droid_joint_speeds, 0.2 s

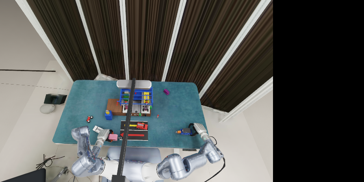R joints 21 -78 -13 -37 -93 65 58, 349 -485 45, -3 71 -71, 100 4 1, 59, tips -25 88 119, -39 136 135, -34 77 77, -48 82 64, -65 80 58. L joints -54 -102 35 -120 36 118 7, 257 187 52, 2 -58 -82, 100 2 0, 43, tips -5 95 121, 12 128 148, 13 82 72, 32 78 72, 49 80 66. Camera -93 -35 1273, 56 3 -82, 5 -100 0

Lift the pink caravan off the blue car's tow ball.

[0.00, 0.00, 0.00, 0.00, 0.00, 0.00, 0.00, 0.38, 0.000, 0.000, 0.000, 0.000, 0.000, 0.000, 0.000, 0.000, 0.000, 0.000, 0.000, 0.000, 0.000, 0.000, 0.000, 0.07, -0.01, -0.02, 0.07, 0.04, -0.05, 0.03, 0.73, 0.000, 0.000, 0.000, 0.000, 0.000, 0.000, 0.000, 0.000, 0.000, 0.000, 0.000, 0.000, 0.000, 0.000, 0.000]
